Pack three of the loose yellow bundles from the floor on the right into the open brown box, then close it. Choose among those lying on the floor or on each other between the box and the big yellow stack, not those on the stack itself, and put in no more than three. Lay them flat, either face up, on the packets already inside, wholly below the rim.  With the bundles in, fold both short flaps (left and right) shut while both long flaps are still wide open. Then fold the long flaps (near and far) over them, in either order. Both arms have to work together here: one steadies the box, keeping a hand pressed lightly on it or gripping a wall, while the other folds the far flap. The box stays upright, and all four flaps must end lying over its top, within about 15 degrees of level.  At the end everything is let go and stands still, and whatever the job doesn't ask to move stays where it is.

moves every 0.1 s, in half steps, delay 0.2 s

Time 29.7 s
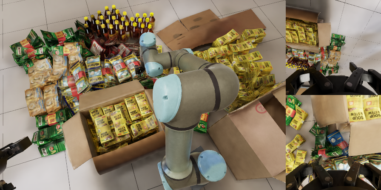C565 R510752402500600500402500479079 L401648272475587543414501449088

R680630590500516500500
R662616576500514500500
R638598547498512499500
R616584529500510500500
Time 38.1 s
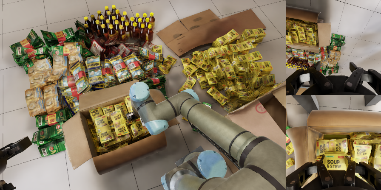C565 R496736322500600499408500461062 L401648272475587543414501449088

hold
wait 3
R500512500
R500524500
R500530500
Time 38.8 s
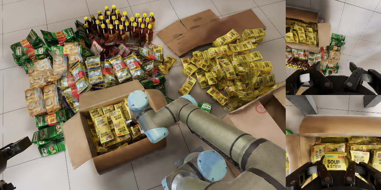C565 R496738318500600500408500461062 L401648272475587543414501449088

R500530500
R500530500
R501532498
R501526498
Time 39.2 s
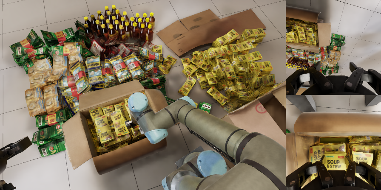C565 R495742318500600500408500461063 L401648272475587543414501449088

R500520500
R500510500500500500516
R500504500498500499516
R501500498498500499515
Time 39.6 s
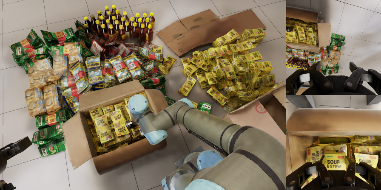C565 R495747318500600500408500461064 L401648272475587543414501449088

R500498500500500500513
R500498500
R500496500
R502462501
